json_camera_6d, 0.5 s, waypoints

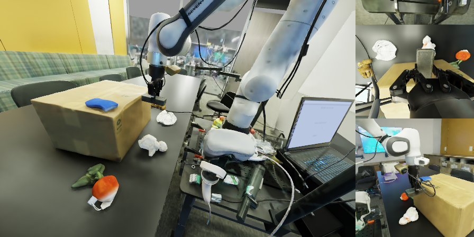R -122 -109 612, -17 85 50, -24 46 -86, 51. Camera 512, 15 -86 -49
{"arm": {"position": [-0.122, -0.109, 0.612], "rotation": [0.956, 0.264, -0.128, -0.241, 0.458, -0.856], "gripper": 0.051}}

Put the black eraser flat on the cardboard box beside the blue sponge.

{"arm": {"position": [-0.226, -0.165, 0.556], "rotation": [0.978, 0.198, -0.056, -0.146, 0.472, -0.870], "gripper": 0.011}}
